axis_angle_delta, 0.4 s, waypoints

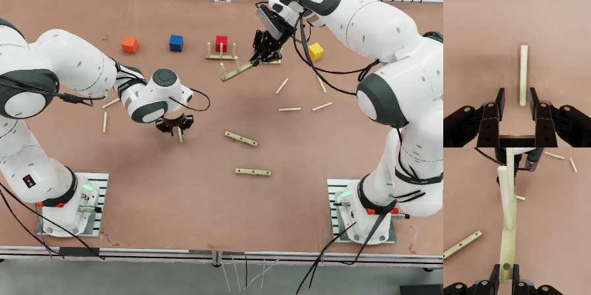R 427 -118 243, -30 54 -78, 87 49 0, 17. L 246 163 39, -1 0 -100, 21 -98 0, 34. Camera -315 0 1169, 40 -1 -91, 2 -100 2

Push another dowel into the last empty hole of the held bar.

right position: 0.0 0.0 0.0; rotation: -0.20 -0.79 0.58 0.4; gripper: 0.0
left position: 0.8 -0.8 -2.0; rotation: -0.40 -0.18 -0.90 0.4; gripper: 3.5
